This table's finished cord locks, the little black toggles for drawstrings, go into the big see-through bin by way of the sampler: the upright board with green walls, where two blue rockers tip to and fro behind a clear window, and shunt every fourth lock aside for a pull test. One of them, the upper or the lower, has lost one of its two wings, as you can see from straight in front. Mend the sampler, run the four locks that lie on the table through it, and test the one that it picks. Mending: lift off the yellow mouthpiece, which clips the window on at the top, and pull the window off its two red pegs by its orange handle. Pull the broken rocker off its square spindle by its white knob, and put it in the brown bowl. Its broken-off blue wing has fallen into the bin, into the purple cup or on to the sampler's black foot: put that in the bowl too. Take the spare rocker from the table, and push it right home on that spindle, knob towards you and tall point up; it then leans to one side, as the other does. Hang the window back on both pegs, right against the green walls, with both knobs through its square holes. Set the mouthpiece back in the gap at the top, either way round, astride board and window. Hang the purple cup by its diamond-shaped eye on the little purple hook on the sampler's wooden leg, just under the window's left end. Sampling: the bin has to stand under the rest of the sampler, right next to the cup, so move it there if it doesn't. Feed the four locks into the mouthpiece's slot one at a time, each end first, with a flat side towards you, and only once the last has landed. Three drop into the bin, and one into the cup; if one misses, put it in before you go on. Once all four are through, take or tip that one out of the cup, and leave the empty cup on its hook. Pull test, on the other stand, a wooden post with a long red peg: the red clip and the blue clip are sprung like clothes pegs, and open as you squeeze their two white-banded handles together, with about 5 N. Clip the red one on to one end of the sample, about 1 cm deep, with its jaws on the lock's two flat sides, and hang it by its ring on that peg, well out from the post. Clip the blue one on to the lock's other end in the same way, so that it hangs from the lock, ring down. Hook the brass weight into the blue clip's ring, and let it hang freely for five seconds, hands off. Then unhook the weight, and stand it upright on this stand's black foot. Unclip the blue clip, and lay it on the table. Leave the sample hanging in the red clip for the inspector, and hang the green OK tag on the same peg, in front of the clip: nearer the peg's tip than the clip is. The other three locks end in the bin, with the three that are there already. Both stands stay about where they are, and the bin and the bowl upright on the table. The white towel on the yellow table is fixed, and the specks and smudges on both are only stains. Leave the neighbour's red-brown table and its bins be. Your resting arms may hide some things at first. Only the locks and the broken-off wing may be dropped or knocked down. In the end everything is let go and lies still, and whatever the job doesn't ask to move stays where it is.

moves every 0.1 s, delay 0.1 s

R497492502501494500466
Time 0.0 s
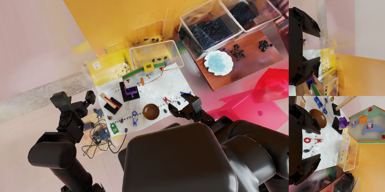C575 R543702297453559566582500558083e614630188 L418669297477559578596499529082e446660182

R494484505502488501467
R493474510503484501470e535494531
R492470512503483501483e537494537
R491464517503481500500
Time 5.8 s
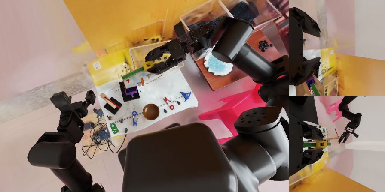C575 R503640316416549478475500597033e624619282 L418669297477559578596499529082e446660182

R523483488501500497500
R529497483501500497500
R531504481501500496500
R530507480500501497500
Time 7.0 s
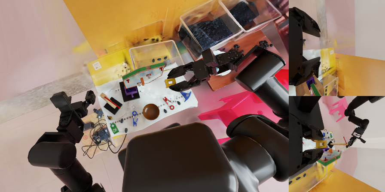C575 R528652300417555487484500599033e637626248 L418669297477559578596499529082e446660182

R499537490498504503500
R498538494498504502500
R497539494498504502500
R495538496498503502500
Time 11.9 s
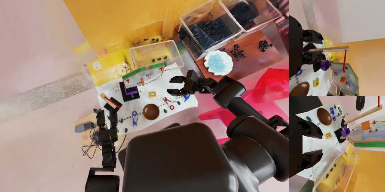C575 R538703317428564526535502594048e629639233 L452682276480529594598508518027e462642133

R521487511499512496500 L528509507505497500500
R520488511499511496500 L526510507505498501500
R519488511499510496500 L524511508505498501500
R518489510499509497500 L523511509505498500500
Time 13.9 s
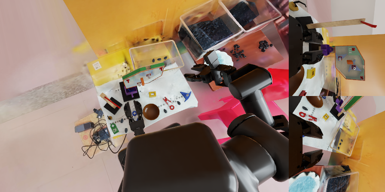C575 R565689334456576547574501568048e625643234 L480700291474503597597502526027e469660161

R504496503 L504501504e493503511
R502498501 L503502504e490503511
L504503505501501500500
Re506495501 L505504505502501499500
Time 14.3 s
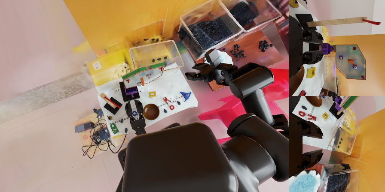C575 R566688335457577548575500566048e624644235 L482702293474501596596501526027e468661165

Re506494501 L503503503
R504501501 L502501502
R503501500 Le494501504
R502501500 Le493501504
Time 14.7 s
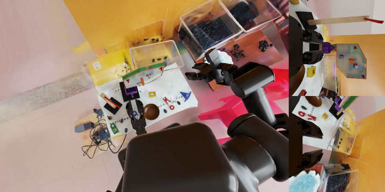C575 R566688335457576548575500566048e626643235 L483703294474500597597500526027e468662167

hold
hold
hold
hold
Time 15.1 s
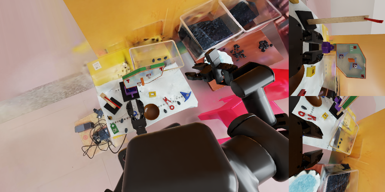C575 R566688335457576548575500566048e626643235 L483703294475500597597500525027e467662169

L498500508
L498500515
L498498517
L499498514
L498499511e492502514
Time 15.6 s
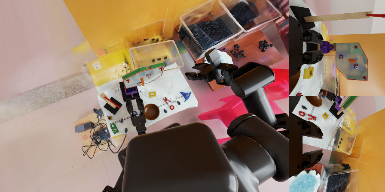C575 R567688335457577548575500566048e626642235 L483703299475500597597500525027e467663172

L498500509e490502514
L499499509
L499500508
L498500508
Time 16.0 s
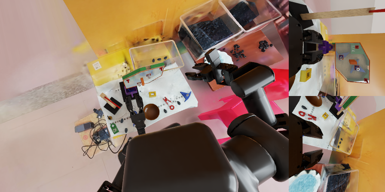C575 R567688335457577548575500566048e626642235 L482703302474500597597500526027e464663176

L499500507
L500500504e494500508
L500500502e494500506
hold
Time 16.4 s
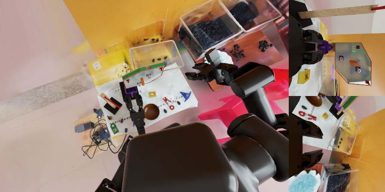C575 R567688335457577548575500566048e626642235 L481703304474500597597500526027e464664178

hold
hold
hold
L500500500500499500473
L500500500500499500473
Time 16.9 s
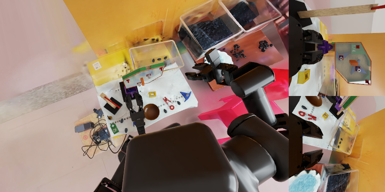C575 R567688335457577548575500566048e626642235 L481703304475500597597500525027e463664178

L501499500500500500480
L500500500500500500492
L500500500500500500492
L500500500500500500492
L500495501
L500490502
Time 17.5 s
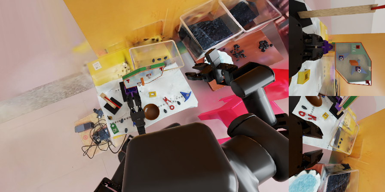C575 R567688335457577548575500566048e626642235 L481703304474500597597500526009e463664178

L503491490
L506494478
L512498470501503503492
L516495470501507505491e483494480
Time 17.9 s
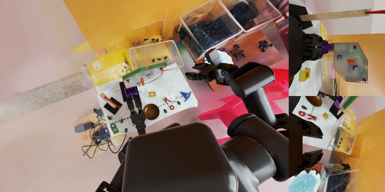C575 R567688335457577548575500566048e626642235 L482700299474499597597501526009e461663174

L518491475500511508491e475492482
L520488481500515511491
L519488486500516513491
L516490487500516513492
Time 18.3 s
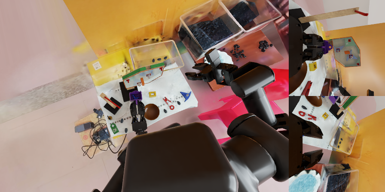C575 R567688335457577548575500566048e626642235 L488697291488497599599511512009e453660168

L512491490500516513492
L509492493500515513492
L506493495500515514492
L506493496500515514491
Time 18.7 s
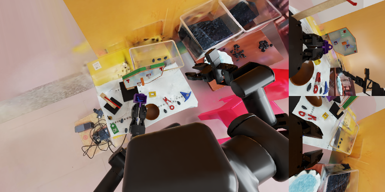C575 R567688335457577548575500566048e626642235 L494695286514498599594532487009e440654164

L504494497500515514491
L504494498500515513491
L502495498500515514491
L502495499500515514491
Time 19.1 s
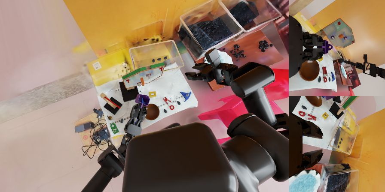C575 R567688335457577548575500566048e626642235 L496694285532503595583547470009e431649165

L502495499500515514491
L502495499500515514491
L501496499500515514491
L501495499500515513491
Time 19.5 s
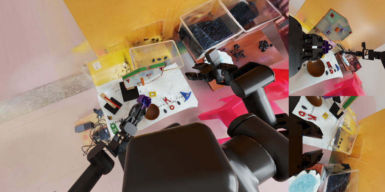C575 R567688335457577548575500566048e626642235 L497693284553514584561562451009e422643168

L502495499500515513491
L502495499500515514491
L502495499500515514491
L501495499500515514491
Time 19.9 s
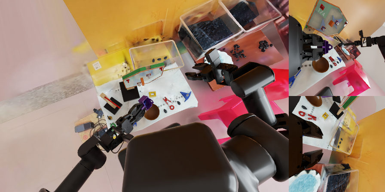C575 R567688335457577548575500566048e626642235 L498693282566527571536571439009e416638172

L502495499500515514491
L503495499500515513491
L503505499503511513491
L503516500506507513491
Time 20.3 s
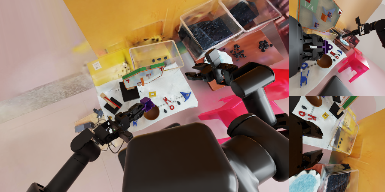C575 R567688335457577548575500566048e626642235 L498693281572541556509575434009e412635176

L507516496508504514491
L506508496511501515492
L509502494513500515492
L509503493512500515492
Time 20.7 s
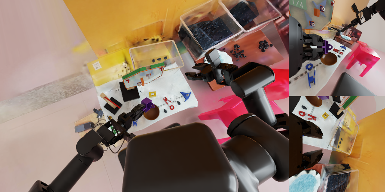C575 R567688335457577548575500566048e626642235 L499698281564548560489583445009e413636176

L509503493512501515492
L509503494512501515492
L510503493511500515492
L511503493511500515492
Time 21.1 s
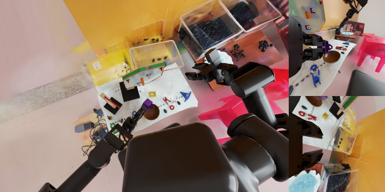C575 R567688335457577548575500566048e626642235 L501700280553550569469586461009e415638173

L511502493512501515492
L510503493512501515492
L510503493512500515492
L510504493511500515492
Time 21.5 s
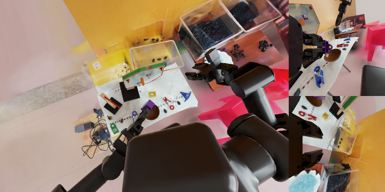C575 R567688335457577548575500566048e626642235 L503701278541548577449583476009e420642170

L510504493511500515492
L509503494512500515492
L509503493512500515492
L508503493511500515492
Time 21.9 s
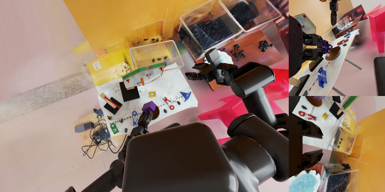C575 R567688335457577548575500566048e626642235 L506702276531541586431572490009e426647168

L506503495506500508492
L506502496507500509492
L505500497511500513492
L506502496507500509492
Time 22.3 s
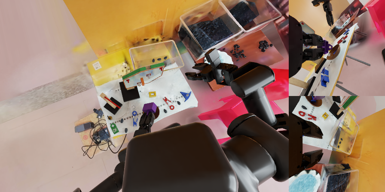C575 R567688335457577548575500566048e626642235 L507702275525535591420560499009e431650167

L506502496507500509492
L506500497510500513492
L506502496506500509492
L503501497
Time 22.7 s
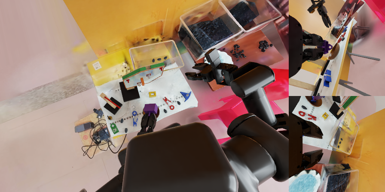C575 R567688335457577548575500566048e626642235 L509703274520528594412547505009e435653167

hold
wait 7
L498499502497500495492
L497498503493500490492
L494498504490500487492
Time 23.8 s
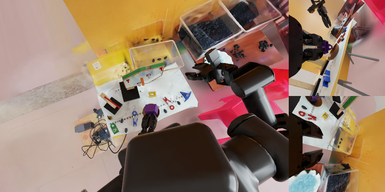C575 R567688335457577548575500566048e626642235 L510703273521529593414550504009e435652166

L493497506489500485492
L493497506489500485492
L493496506489501485492
L493496506488501484492
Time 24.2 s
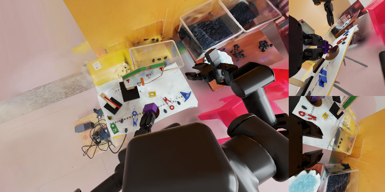C575 R567688335457577548575500566048e626642235 L508703274527538589424565495009e430650166

L492496507488500485492
L493495506489500485492
L493495506489500484491
L492496506489500484491
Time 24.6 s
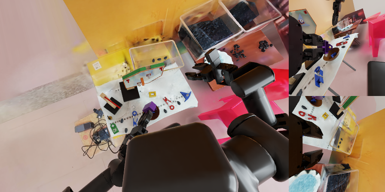C575 R567688335457577548575500566048e626642235 L506702276538547580444580480009e423645168

L492495507489500485491
L492495507489500485491
L493494507489500485491
L492494506489500485491
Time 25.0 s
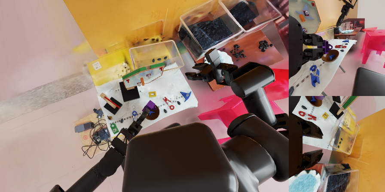C575 R567688335457577548575500566048e626642235 L504701277548550572461586467009e419641170

L492494506489500485491
L490495507489500485491
L491495508489500484491
L490495508488500485491
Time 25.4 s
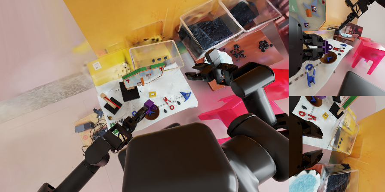C575 R567688335457577548575500566048e626642235 L503699278559550563480585452009e415638173

L491495507488500485491
L492495507490498484491
L493496507491496484492
L494497507495491485491
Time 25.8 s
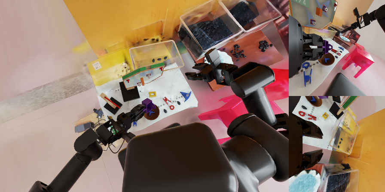C575 R567688335457577548575500566048e626642235 L500697280570545556499578438009e413637177

L494498507499486486491
L497502503499485487491
L497503502499485487491
L497501503499484487491
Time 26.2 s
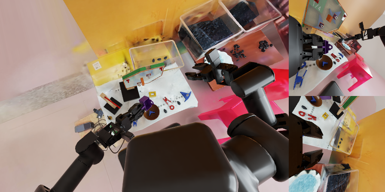C575 R567688335457577548575500566048e626642235 L498696283568533565525573437009e415639174

L497503502499484487491
L498502502499485486492
L497502502499485486491
L495502503500484487491
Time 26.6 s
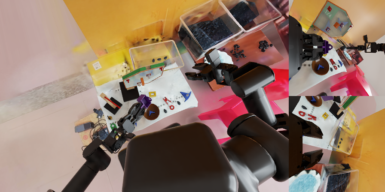C575 R567688335457577548575500566048e626642235 L496696285555521581554565446009e421643169

L496503502500484487491
L496504502500484487491
L495503502500485487491
L495503502501485486491
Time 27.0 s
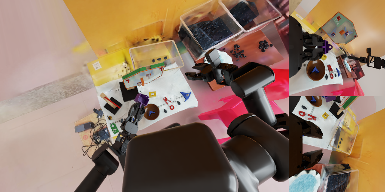C575 R567688335457577548575500566048e626642235 L494697286538512592575553462009e428647166

L494503503501484486491
L494504502501484486491
L493503502502485486491
L492505502502485487491
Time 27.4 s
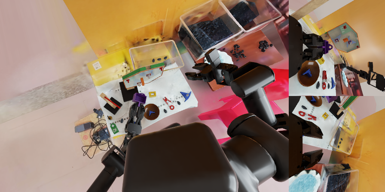C575 R567688335457577548575500566048e626642235 L492697288521505598589540479009e436652164

L492505503502484487491
L493504503502484486491
L493504502502485486491
L492504502502485487491
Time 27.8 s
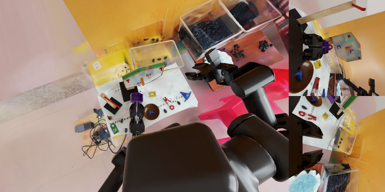C575 R567688335457577548575500566048e626642235 L489698289500500600597522500009e447657165

L491505502502484487491
L493503507501489490491
L495503510500494495491
L493501511501497498491
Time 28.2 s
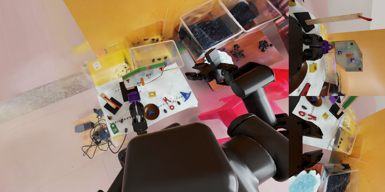C575 R567688335457577548575500566048e626642235 L486700291480500598598505520009e458661167

L494500510501497498491
L494499508501497498491
L495499508501498498491
L494500508501498498491
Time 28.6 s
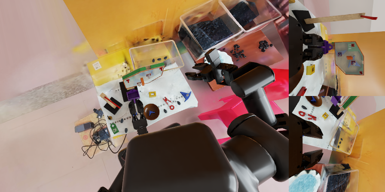C575 R567688335457577548575500566048e626642235 L485700294477499597597503523009e460662169

L495499508501497498491
L497499505
L497499503
L497500501
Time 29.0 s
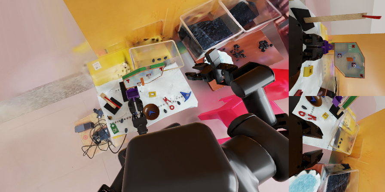C575 R567688335457577548575500566048e626642235 L484700296474499597597501526009e462662172

L498499501
L498499501
L498499501
L498499501
L498499501
L498500500
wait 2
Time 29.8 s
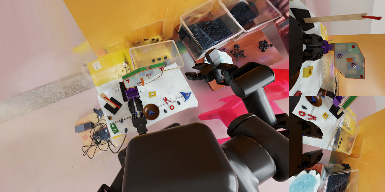C575 R567688335457577548575500566048e626642235 L484700296474499597597500526009e462662172

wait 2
L498500507
L496500514
L497499511
L497499510
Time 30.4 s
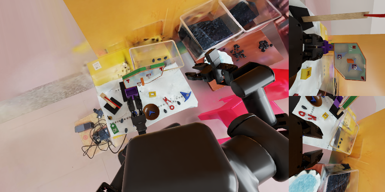C575 R567688335457577548575500566048e626642235 L482700299473499596596500527009e462663174

L498501510
L498500511e494501510
L499500509e493500510
L498499508
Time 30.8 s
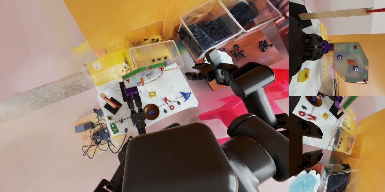C575 R567688335457577548575500566048e626642235 L482700303474499596596500526009e461663177

L498503504
L499506502
L500506501
L501504501
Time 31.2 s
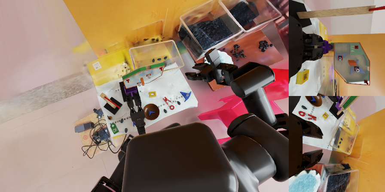C575 R567688335457577548575500566048e626642235 L481702304473499596596500527009e461663179

Le496500503
Le495499502
hold
hold
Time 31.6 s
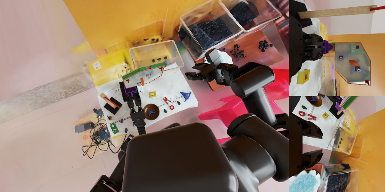C575 R567688335457577548575500566048e626642235 L481702304473499596596500527009e460663180

hold
L500499501500501500519
L500499501500501500519
L500499500500501500517
L501501500499500500508
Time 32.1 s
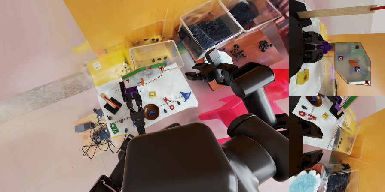C575 R567688335457577548575500566048e626642235 L481702304474499596596500526020e460663180

hold
hold
hold
hold
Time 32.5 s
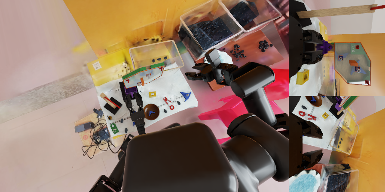C575 R567688335457577548575500566048e626642235 L481702305474499597597500526027e460663180

L505500485
L509499472
L518486472
L523471480498502500500
L525457491498503499500
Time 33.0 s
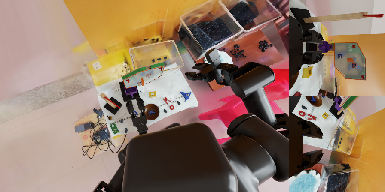C575 R567688335457577548575500566048e626642235 L485698297473501596596501527027e459662173

L522455495498502499500
L522453501
L522454504
L520454511502500500500
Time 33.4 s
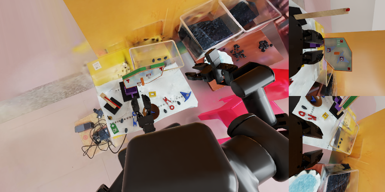C575 R567688335457577548575500566048e626642235 L492683296475503597597501525027e457661168

L519453517504499501500
L511471512503499501500
L505488505
L501501500
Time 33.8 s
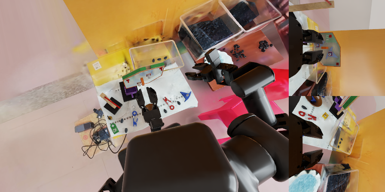C575 R567688335457577548575500566048e626642235 L499666300474500597597500526027e462662171

hold
hold
L500499509
L499498516
L498497518501501500500
